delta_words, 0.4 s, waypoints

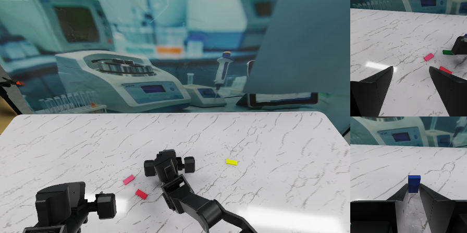R -37 667 411, -8 43 90, 100 0 9, 16. L -269 574 218, -7 66 75, 100 1 9, 63. Camera 704, -1 72 69, 100 2 0

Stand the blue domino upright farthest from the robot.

R down 6 tipaway 0 close 6 L right 0 tipaway 0 open 2
